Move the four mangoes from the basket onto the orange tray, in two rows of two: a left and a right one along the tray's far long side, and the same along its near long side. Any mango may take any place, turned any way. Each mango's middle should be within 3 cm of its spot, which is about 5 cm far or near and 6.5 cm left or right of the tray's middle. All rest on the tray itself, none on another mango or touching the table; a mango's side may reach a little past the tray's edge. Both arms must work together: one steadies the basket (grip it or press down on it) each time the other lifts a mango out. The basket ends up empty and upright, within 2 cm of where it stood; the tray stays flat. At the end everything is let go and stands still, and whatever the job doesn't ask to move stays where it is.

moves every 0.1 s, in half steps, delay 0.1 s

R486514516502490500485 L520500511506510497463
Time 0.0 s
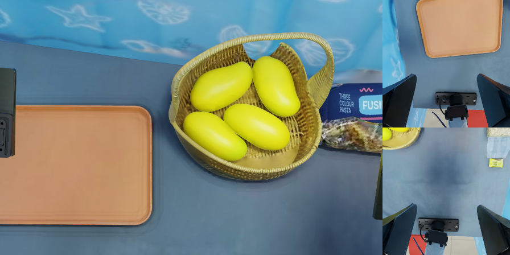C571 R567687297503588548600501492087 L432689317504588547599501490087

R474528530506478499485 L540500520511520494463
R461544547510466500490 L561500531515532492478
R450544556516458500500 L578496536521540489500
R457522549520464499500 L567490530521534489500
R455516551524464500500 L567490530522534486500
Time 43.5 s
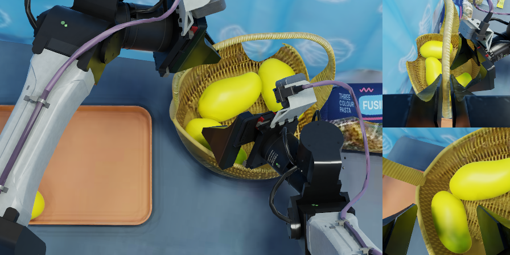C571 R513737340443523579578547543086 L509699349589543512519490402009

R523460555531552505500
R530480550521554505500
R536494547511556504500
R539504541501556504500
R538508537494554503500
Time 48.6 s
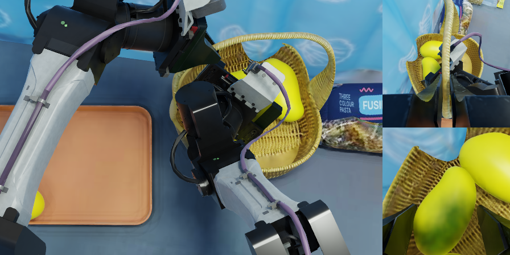C571 R517752359533545583582531451086 L509699349589543512519490402009

R497504496
R497504496
R499504496
R501504496
R501504496
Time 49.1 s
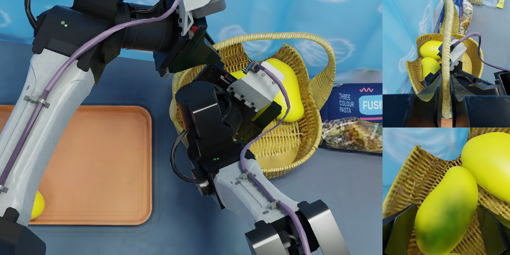C571 R516752360532545584582532452086 L509699349589543512519490402009

R501504496
R499504496
R499504496
R499502496498500500460
R499504496498500500460
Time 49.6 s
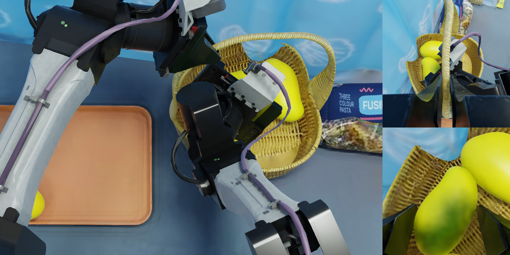C571 R516752360531545584582532453073 L509699349589543512519490402009

R502502498498500500460
R503502495498502498460
R503502495498502498460
R503502495498500498460
R504502497
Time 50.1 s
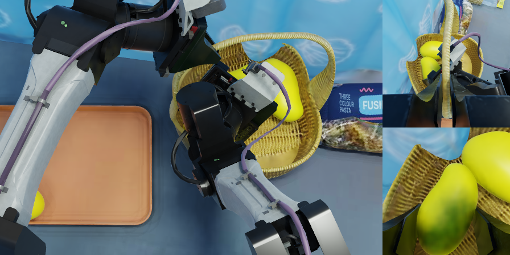C571 R516752360531545584582532453069 L509699349589543512519490402009

R504502497
R504502497
R504502497
R504502497
R504502497
R504502497
R502502498
R502502498
hold
R507478491505502503490
R509456482511502506490
R520434475516502510490
R527414478522504513490
R536396482527504516490
R540392486527506518490 L499498506
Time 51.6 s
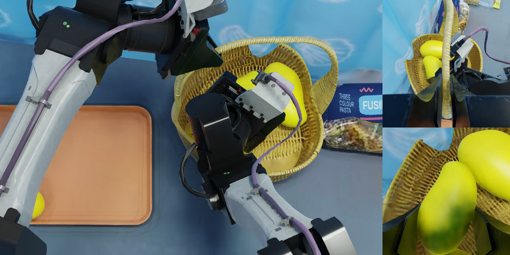C571 R519747353527545585582536455067 L510699347590543510516488402009

R540388484525506518490 L495498509
R538386484525508518490 L495498509
R522392474523510517490 L495498509
R495396464523506517490 L495498509
R467406459521504517490 L495498509
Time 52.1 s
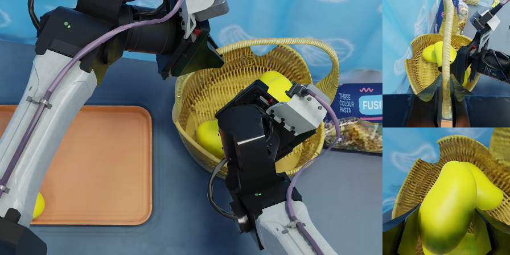C571 R527735345528542586578542454067 L510699347590543510516488402009

R449416455519504515490 L495498509
R441426457516506514490 L495500507
R441436457516510512490 L497500507
R441442461516512510490 L497500507
R440442463516512510490 L495500507
